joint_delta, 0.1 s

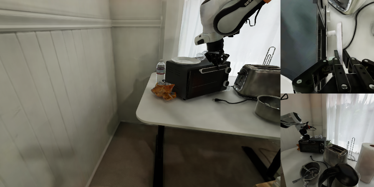R joints 29 15 -10 -115 -30 124 -66, 572 111 204, 9 -43 -90, -96 -27 3, 15. Camera -93 667 416, 88 -15 -45, -17 -98 -1

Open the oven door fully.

R506402479321364667667490
